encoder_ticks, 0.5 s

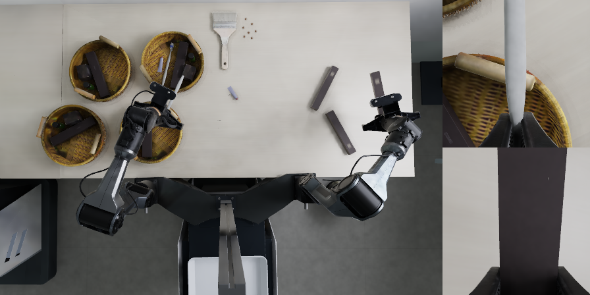R joints -47 87 -57 0 42 -61, 237 -554 152, 29 -27 -92, 19 -92 33, 27. L joints -19 81 -62 -3 64 9, 266 192 198, 21 -11 -97, -48 -88 -1, 5. Camera 110 2 1146, 4 1 -100, -3 -100 -1
1517,3037,1403,2052,2524,1350,27,1827,2968,1345,2017,2778,2148,5

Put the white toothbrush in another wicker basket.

1373,2997,1442,2056,2453,1486,24,1904,2868,1414,2031,2788,2071,0
